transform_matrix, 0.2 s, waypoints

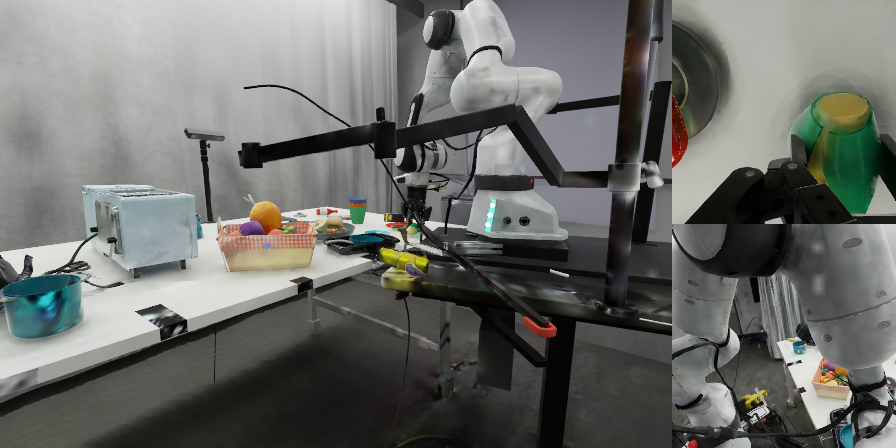R 296 -394 30, 0 -1 -100, -88 48 -1, 46. Camera -40 1002 310, 43 -89 -19, -90 -43 0
matrix: -0.483 -0.876 0.004 0.296 -0.876 0.483 -0.008 -0.394 0.005 -0.008 -1.000 0.030; gripper: 0.046

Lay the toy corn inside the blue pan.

matrix: -0.483 -0.876 0.001 0.309 -0.876 0.483 -0.003 -0.353 0.002 -0.003 -1.000 0.078; gripper: 0.006
